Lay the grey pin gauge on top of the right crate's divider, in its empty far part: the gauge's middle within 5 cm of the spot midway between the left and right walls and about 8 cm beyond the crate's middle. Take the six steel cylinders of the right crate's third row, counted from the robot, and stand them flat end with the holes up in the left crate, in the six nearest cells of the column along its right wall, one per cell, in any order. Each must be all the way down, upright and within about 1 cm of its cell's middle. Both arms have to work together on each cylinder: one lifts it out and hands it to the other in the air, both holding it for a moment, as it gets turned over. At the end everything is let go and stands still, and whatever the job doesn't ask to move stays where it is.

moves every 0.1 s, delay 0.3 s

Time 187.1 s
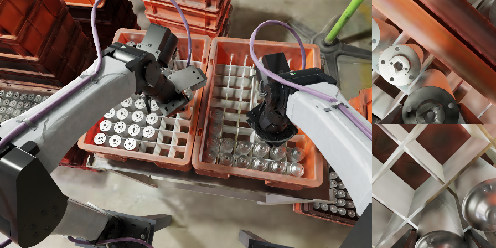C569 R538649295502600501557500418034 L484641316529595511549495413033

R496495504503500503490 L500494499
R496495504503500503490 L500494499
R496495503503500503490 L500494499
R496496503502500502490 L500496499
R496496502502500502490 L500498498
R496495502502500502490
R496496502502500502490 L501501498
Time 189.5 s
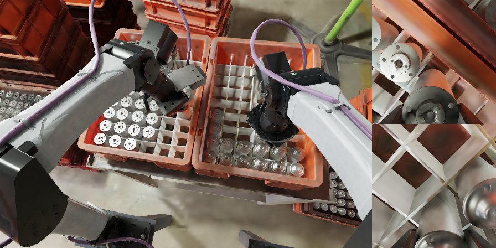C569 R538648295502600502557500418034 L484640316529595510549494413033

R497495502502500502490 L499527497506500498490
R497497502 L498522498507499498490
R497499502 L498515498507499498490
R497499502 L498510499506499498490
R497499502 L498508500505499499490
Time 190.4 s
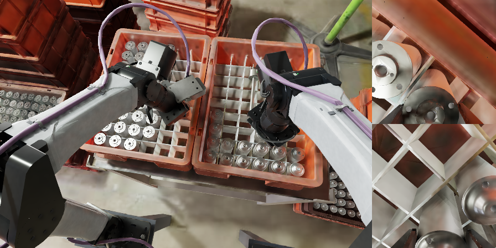C569 R538647295502600503557502418034 L484650315532594515549497413033

R497499502 L497517500
R497499502 L497516500
R497500502 L497516500
R497500502 L497517500
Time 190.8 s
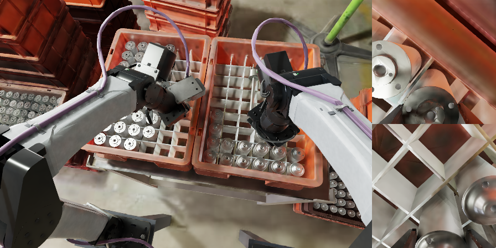C569 R538647295502600503557502418034 L484650315533593516549498413033

R497500502 L497511500501499502514
R497499502 L497504500501499502511
R497499502 L496494500501499502508
R497500502 L492485496499499503500
R498485500 L489468494498498504500
R498470497499500501490 L488454493499499504500
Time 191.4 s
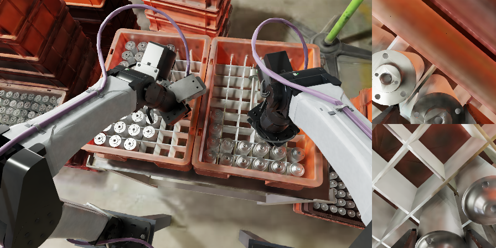C569 R538647295502600503557502418034 L485649317535592518549499413044

R498447498 L486445491498496503500
R499430497 L483449484495494502500
R498422497501500502490 L481461479492487497500
R498421496 L483469476490482492500
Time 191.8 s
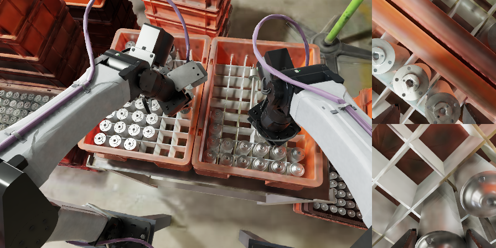C569 R538643295502600502557501418034 L487635320538590522549501413044

R503438493504503503490 L487485475488475484540
R511459485502506503490 L493494478489470476540
R511486486507509510490 L497506480487466467526
R506495495515511518490 L501511485485465461505
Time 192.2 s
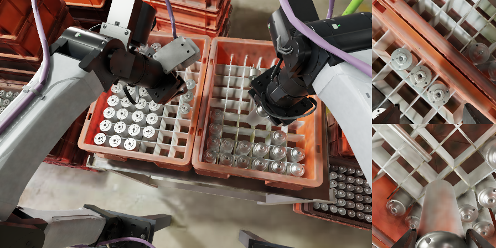C569 R532617301490598514557517420034 L486616318544586527557497418052

R501497509528511526490 L506507492485466456500
R494494523537509532490 L509502496485469453500
R488488536544504535490 L510498497484474452500
R484481545549499536490 L509496498483479452500
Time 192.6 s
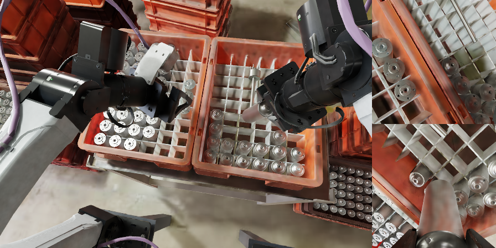C569 R530609295474593524547535419034 L485614310561572534573467440087

R482473550553492534490 L509494498481485453500
R482465549557488532490 L508494496481489454500
R484458545560483527490 L507493496480494457500
R485455538564479524490 L506492495481498460500
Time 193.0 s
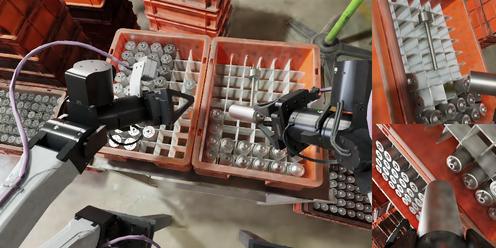C569 R526612295447568551524569432034 L487615307579546541560428466087

R489457531563477519490 L504491496483501466500
R492463525561476515490 L502494496484503471500
R496469517555478510490 L501497496487504478500
R499473509550481506490 L501498496490504483500
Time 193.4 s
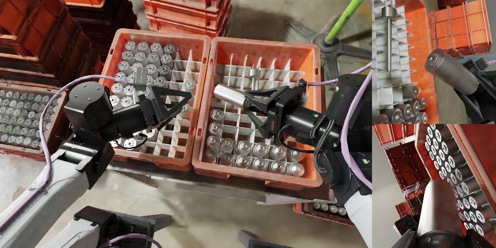C569 R521610304429536561509590458034 L490613305590519538526404487087

R498479496540480504490 L508501493493505489500
R497487484530480502490 L514504490495506494500
R495496474519479501490 L519506488496507497500
R494503470509480500490 L522506488497508499500
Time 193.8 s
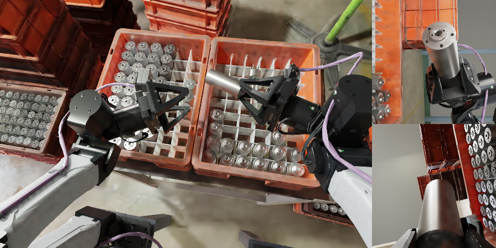C569 R518607308417511554502599483034 L492611304595503530504400498087

R496509476504484500490 L516502495497506500500
R499516485500490500490 L509498499498504500500
R503516497 L502502502497500501500
R505515507499504500490 L500510502495498501500
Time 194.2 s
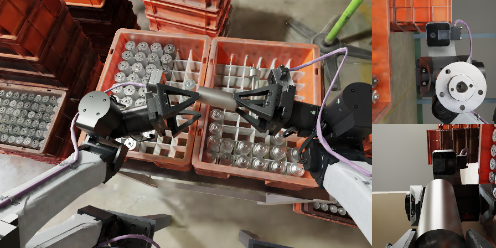C569 R514604298404500528500600498034 L498609300598500518500400500087

R506513514499508500490 L498515502493497502500
R507512517499511500490 L498515503494496502500
R507513519499512500490 L498514504494496502500
R507512520499512500490 L498513504495495501500
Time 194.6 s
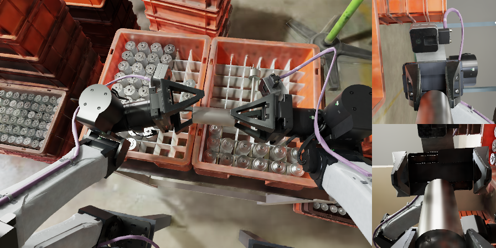C569 R512605291401500514500600499034 L500605299599499513499400497087

R507512520498512500490 L498513504495495501500
R507512520498512500490 L498513504496495501500
R507512520499512500490 L498513505496495501500
R507512520498512500490 L498513505496495501500
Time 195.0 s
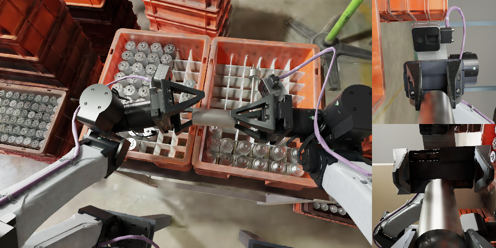C569 R512605291401500513500600499034 L500606299599499512499400498087

R507512520498512500490 L498513505496495501500
R507512520498512500490 L498513505496495501500
R507512520498512500490 L498513504496495501500
R507513520498513500490 L498512504496495501500
R507511519499512500490 L498511503497496501500
R506508517500511500490 L498510503497496501500
R505505515501510500490 L498509502497497501500
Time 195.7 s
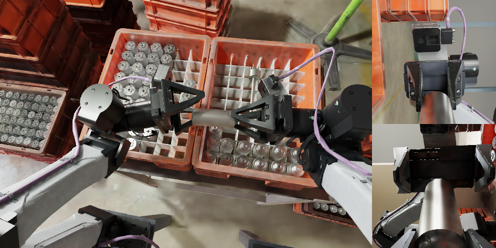C569 R512606291401500513500600498034 L500607299599499513499400499087

R505505514501509500490 L498509502497497501500
R505504513501509500490 L498509502497497501500
R505504513500509500490 L499510502497497501500
R505504512500509500490 L499509502497497501500
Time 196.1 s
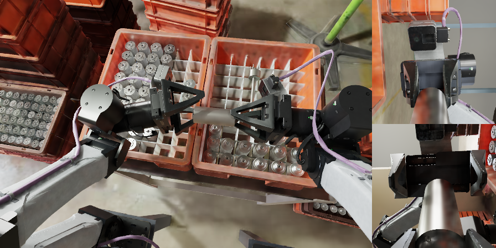C569 R512607292401500515500600498034 L500607300599499513499400500087

R505504512500509500490 L499509501497497501500
R505504512500509500490 L498508501498497501500
R505504512500509500490 L498508501498498501500
R505504512500509500490 L499507501498498501500
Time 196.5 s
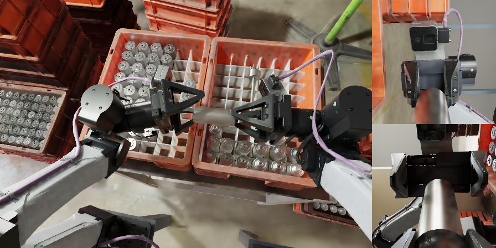C569 R512607293401500515500600498034 L500607300599500514500400500087

R504503512500508500490 L499507501498498501500
R503502510500506500490 L499507500
R502501507501504500490 L499507501498498501500
R501500504 L499507501498498501500
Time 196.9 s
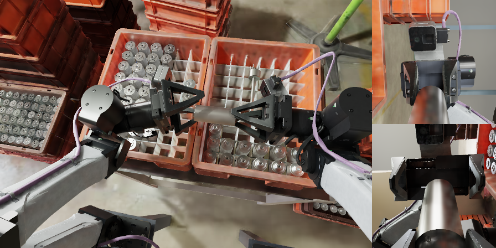C569 R513608293402500518500600497034 L500607300599500514500400500087

R501500503 L499507501498498501500
R501500503 L499507501498498501500
R501500503 L499507501498498501500
R501500503 L499507501
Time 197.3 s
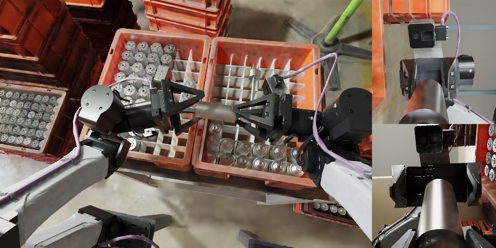C569 R513608295402500521500600498034 L500607300599500514500400500087

R501500503 L499505500
R500500502 L499504500
R500500502 L500503500
L500502500
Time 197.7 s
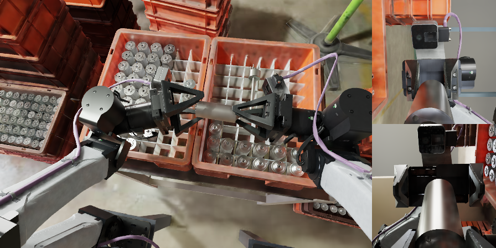C569 R514608295402500521500600498034 L499608300599500515500400501087

hold
hold
hold
L498501498
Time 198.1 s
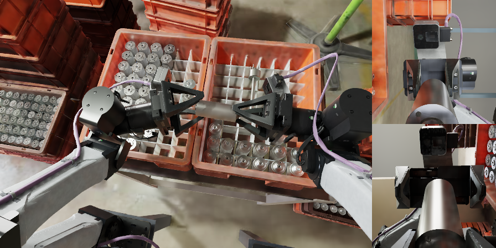C569 R514608295402500522500600498034 L499609300599500516500400502087

L496500496
L496499496
L498497496
L498495497
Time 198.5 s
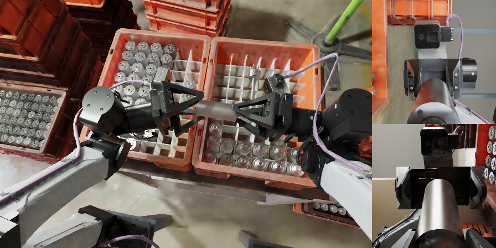C569 R514608296403500523500600498034 L499609300599501516500400503087

L498496498
L498496498
L498496498
L498495498
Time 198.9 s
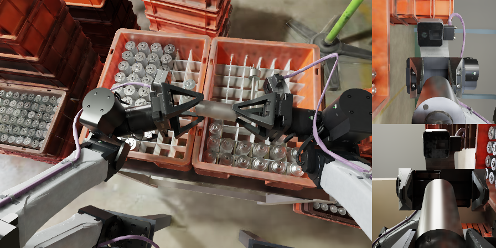C569 R514608296403500523500600498034 L499610299599502516501400504087

L498495498
L498496499
L499497499
L499498499
L499498499
L499498499
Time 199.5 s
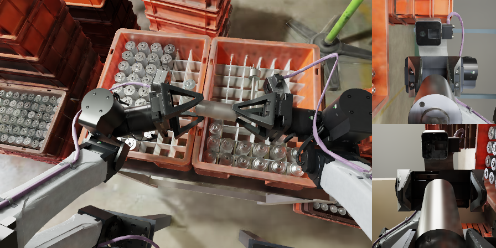C569 R514608296403500523500600498034 L499609299599501516501400503087

L499498499
L499498499
L499498499
L499498500
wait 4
L500499500500500500460
L500499499500500500460
L500499499500500500460
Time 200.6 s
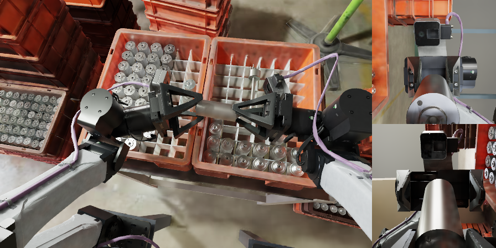C569 R514608296403500523500600498034 L499609299599501516501400502087

L500500500500500500470
L500500500500500500479
L500500500500500500486
L500500500500500500486
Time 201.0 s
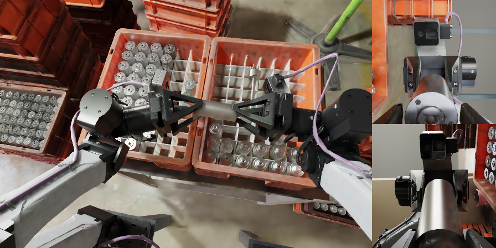C569 R514608296403500523500600498034 L499608299599501516501400502037

L500500500500500500486
R500506500496500500490 L500494500500500499490
R500511499492500501490 L500487500501500497490
R500511499492500501490 L500487500
R500510499493500501490 L500486500502500497490
R500509499494500501490 L500486500502500497490
R500509499494500500490 L500485500503500497490
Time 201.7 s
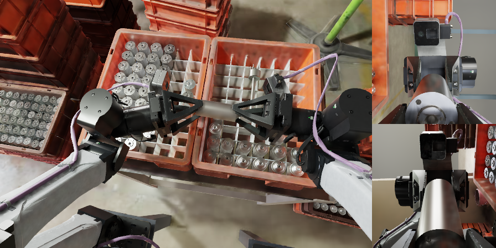C569 R514609296403500523500600497034 L499609299599501516501400503034

R500508499495500500535 L500485500503500497490
R500508499495500500535 L500484500504500497490
R500506500496500500525 L501481501506500497490
R500506500495500501500 L501476502508500496490
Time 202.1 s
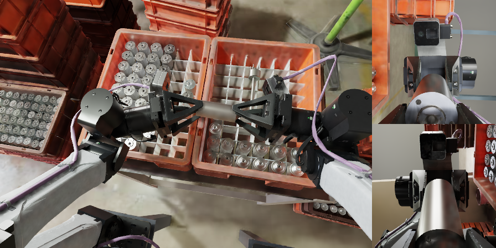C569 R514609296403500523499600495038 L499610299599502516501400506034

R500506500495500501500 L501474502510500495490
R500506500494500501500 L501472502511500495490
R504509499493502501500 L497471503512500495490
R509510498492504501500 L492471504512500495490
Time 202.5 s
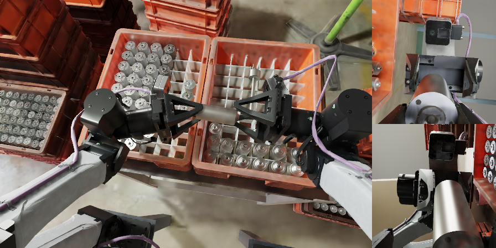C569 R514609296403500523500600497067 L498613298599505516503401512034

R515510497491507501500 L486471505512500495490
R520510495492509501500 L483471504512501495490
R516509495491509501500 L486472500514502497490
R511510496490508501500 L491472498517502499490
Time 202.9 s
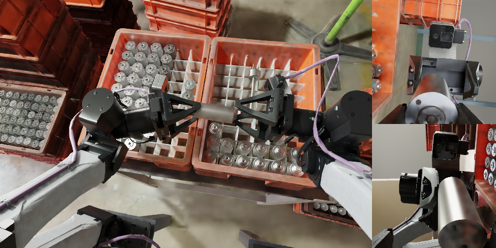C569 R516609296403500525500600498067 L496613300598505519503401512034

R508512499487509501500 L493472496521500503490
R509513500485511501500 L493473498524498506490
R512515501481515500486 L491474501528496512490
R515517501477518498486 L490475507531494517490
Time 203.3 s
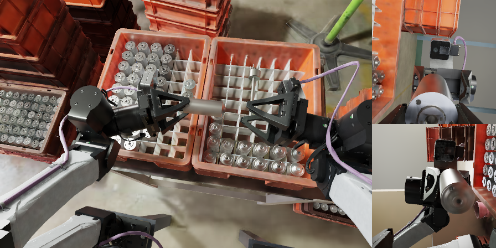C569 R520608294405500532500600498067 L491612302597506522503401511034

R518520501473522495491 L488475511533494524490
R521521501469524492500 L487476513535495529490
R523523501466524487500 L486478511534500534490
R523527499464524483500 L486481509533504538490
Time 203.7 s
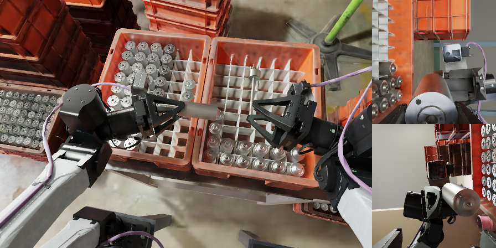C569 R523606295411505545500600491054 L488612301595515528517402496034

R524537495461522479500 L486483507532510541490
R523545489459519476500 L486484507531514542490
R523553485458515472500 L488486506529521544490
R522559482457512469500 L490487505526526545490
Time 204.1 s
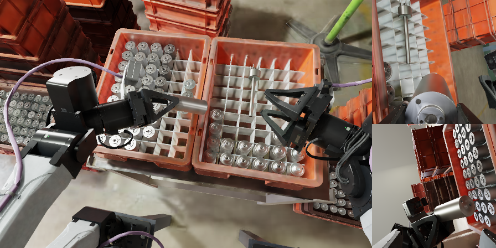C569 R530604298426525563508595471054 L483611304584539537550417474034

R523567479457508466500 L493486504524531544490
R525570476457505463500 L495486504522534542490
R526567474459501463500 L497494504519533537490
R527562473461498463500 L498501503515531532490
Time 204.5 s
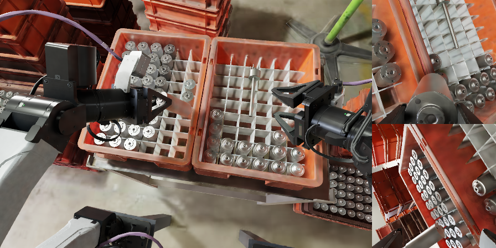C569 R536612301448560561523579443054 L478612305566568533573454450034

R526554473465496466500 L501513504512526524490
R524547472468494469500 L504520505510521518490
R520538472472494475500 L512520508510515510490
R517531473476494480500 L519522508509509504490
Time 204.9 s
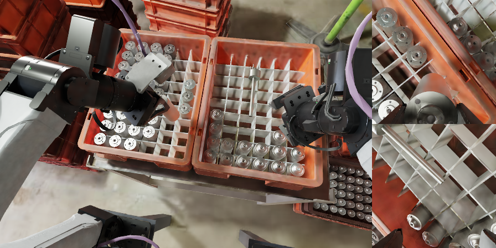C569 R541629300474589538543546422054 L476615304544587523563488424034

R513524473480495486500 L523515511509505500490
R510519472482496491500 L524507514509502497490
R506515469483497494500 L521496518510500495490
R504513465482498496500 L518491519509499494490
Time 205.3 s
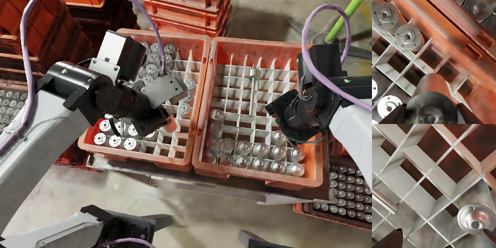C569 R546639299494598521553521418054 L477626301533593517551497414034

R503511466483498497500 L514489517508498494490
R502511468483498497500 L513489515507498494490
R501509477488498497500 L512489513506498495490
R501508485491498498500 L512488512505498495490
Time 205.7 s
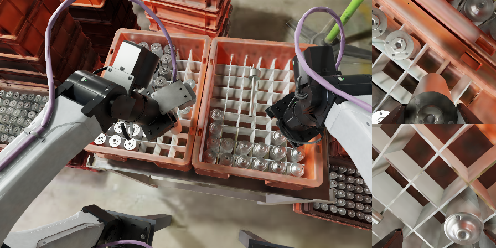C569 R547641298498599517555515418054 L479630302533593519548501412034

R501507485492498498500 L512488512505499495490
R501508484491498498500 L512488512505499494490
R501508481490498498500 L512487512506499494490
R501508480489498498500 L511487512506499494490
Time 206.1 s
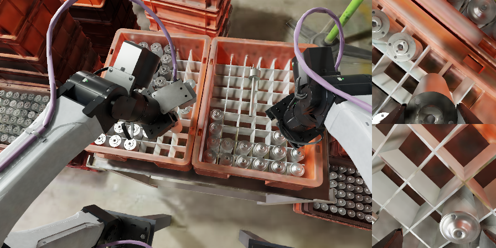C569 R548641298498599516555514418054 L480630302533592520549501413034

R501509479489498498500 L512487512506499494490
R501509479489498498500 L512487512506499494490
R501509479489498498500 L512487512506499494490
R501509478489499498500 L512487512506499494490
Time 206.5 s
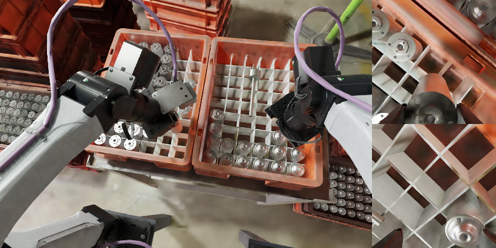C569 R548641299498598518555516418054 L480630302533592519549501413034

R501509478488499498500 L511487512506499494490
R500509478488499498500 L511487511505499495490
R500509478489499499500 L509489508504499496490
R500507479489499499500 L508490506503500496490
R500507479490499499500 L507490506503500496490
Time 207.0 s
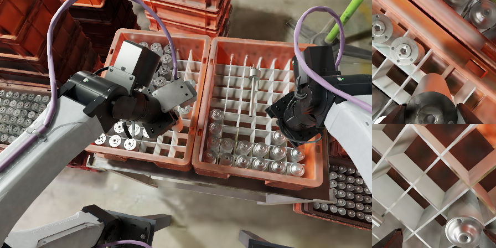C569 R548641299499598518556515418054 L480630303534592521549502413034

R500507480490499499500 L507490507503500496490
R500507480490499499500 L507490507503500496490
R500507480490499499500 L507490506503500496490
R500507480490499499500 L507490506503500496490
R500507480490499499500 L507490506503500496490
R501507481490499499500 L507490507503500496490
R501506484492499499500 L507490507503500496490
R501504488494499499500 L506490506503500497490
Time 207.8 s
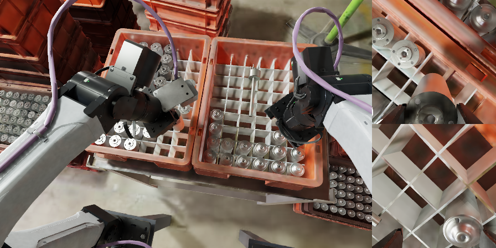C569 R548642298499599516556514418054 L481630303534591522550502413034

R501502492496500499500 L506490506503500497490
R500502493497500499500 L506490505502500497490
R500502494 L506490505503500497490
R500502494 L506491505502500497490
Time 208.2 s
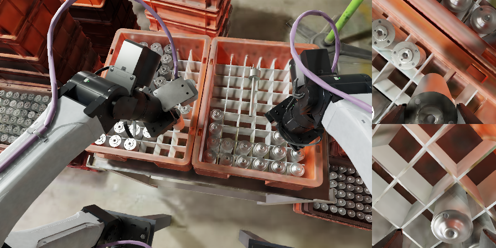C569 R548643296499599511557510418054 L481630304534591522550502413034

R501502494 L506490505503500497490
R501502494 L506490505503500497490
R501502494 L506490505503500497490
R501502494 L506490505503500497490
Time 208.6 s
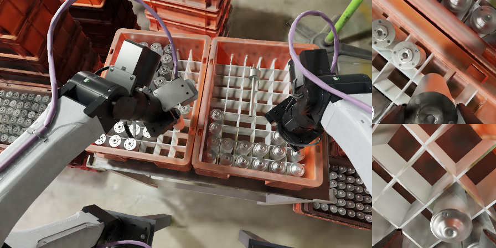C569 R548643295500599511557509418054 L481630304534591522550502413034

R501502494 L506490505503500497490
R501501494 L505491505503500497490
R500501494 L505491505502500497490
R500501495 L504493504
R500501496 L503495502
R500501496 L502496501
R500501496 L502497501
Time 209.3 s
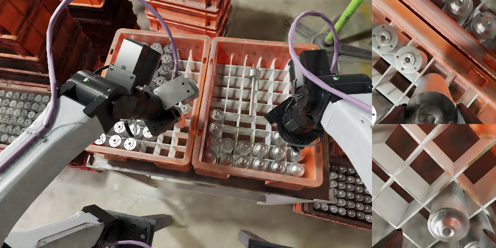C569 R548643295500599510557508418054 L482628305536590524550503414034

R500501496 L502497501
R500501496 L501497501
R500501496 L502497501
R500501497 L502497501
L501497501
L501497501
L502497501
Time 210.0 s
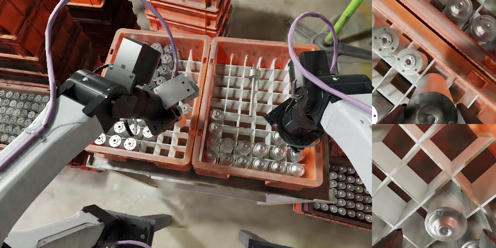C569 R548643294500600509557508418054 L482628305536590524550503414034

L502497501
L503496501
L505494502
L505494502
L504495501
L501500499
L500503498
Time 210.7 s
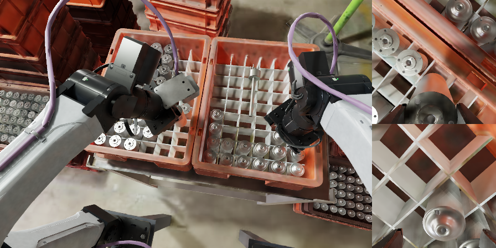C569 R548643294500600509557507418054 L483627305536590524550503414034

L500503498
L500503498
L500503498
L500503498
L500503498
L500503498
L500503498
L499503498
L499503499
L499503499
